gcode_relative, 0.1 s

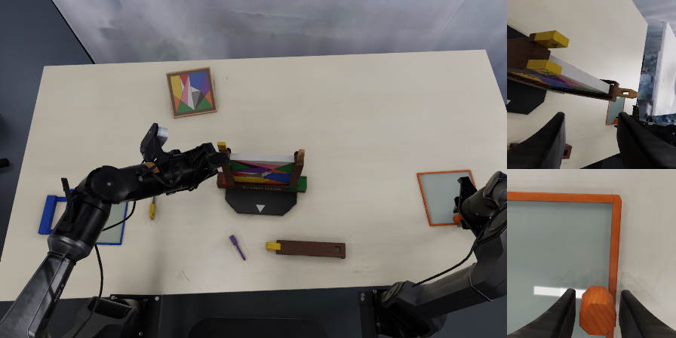R 211 -522 22, -1 -13 -99, -100 -3 1, 29. L 271 77 279, 41 -69 -59, 16 -59 79, 34. Camera 7 6 907, 37 0 -93, -3 -100 -1

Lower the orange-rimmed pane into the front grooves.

T1 G91 G1 X0.0 Y0.0 Z0.0 A0.0 B0.0 C0.0 S0.0
T2 G91 G1 X0.0 Y0.0 Z0.0 A0.0 B0.0 C0.0 S34.8
